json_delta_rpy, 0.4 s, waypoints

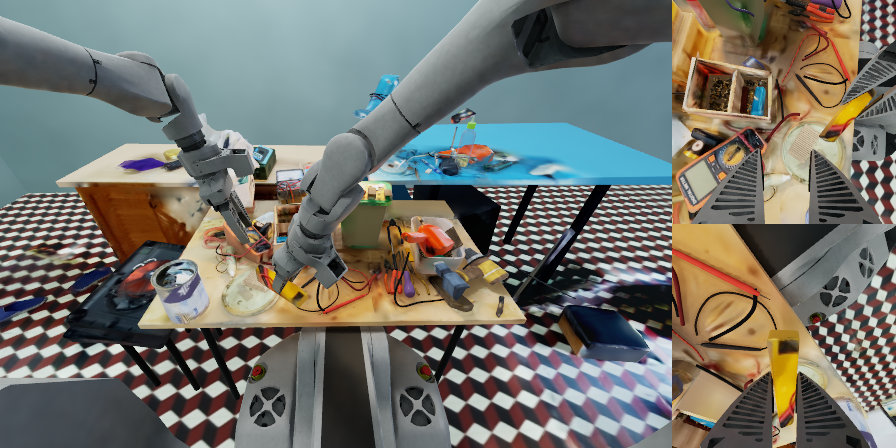R 214 146 90, 25 36 -90, -82 57 0, 31. L 333 256 163, 4 -25 -97, -99 -17 0, 62. Base. Camera -237 24 596, 81 -1 -58, -1 -100 1

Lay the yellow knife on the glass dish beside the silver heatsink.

{"right": {"position": {"x": 13.7, "y": 68.3, "z": -7.1}, "rotation": {"roll": -0.1, "pitch": -0.5, "yaw": 8.6}, "grip": 0.17}, "left": {"position": {"x": -0.1, "y": 0.3, "z": -0.2}, "rotation": {"roll": 0.1, "pitch": 0.0, "yaw": 0.0}, "grip": 0.53}, "base": {"forward": 0.0, "left": -0.1, "turn_left": 0.0}}
